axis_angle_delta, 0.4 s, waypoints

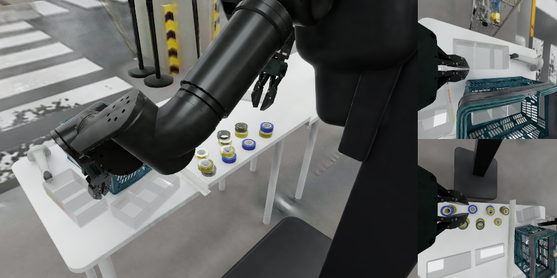R 285 -142 167, 0 41 -91, 100 1 0, 26. L 408 457 46, 40 3 -92, 8 -100 0, 2. Camera -291 667 709, 59 -56 -58, -69 -72 0

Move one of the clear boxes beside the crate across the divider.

right position: 0.0 0.0 0.0; gripper: 2.6
left position: 0.1 0.1 0.2; rotation: -0.11 -0.37 -0.92 0.1; gripper: 0.0
